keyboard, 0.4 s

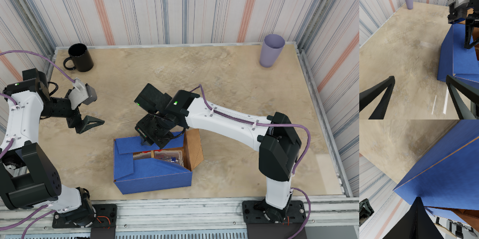R -117 767 356, -52 85 -6, 69 37 -61, 0. L -268 730 450, 70 65 30, 39 0 -92, 91. Camera 936, -1 87 50, 100 1 0

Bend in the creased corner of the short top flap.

R> d41 r20 s11 i2 q7 l3
